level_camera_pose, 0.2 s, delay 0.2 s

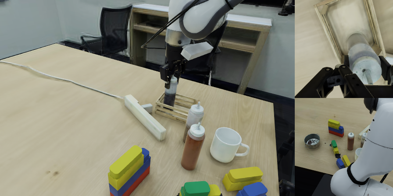R 115 362 643, 0 100 0, -74 0 -68, 50. Camera 494, 3 56 83, 100 -5 0
R529591411500600500426500432050

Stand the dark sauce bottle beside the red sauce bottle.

R529588411500600499426500432010
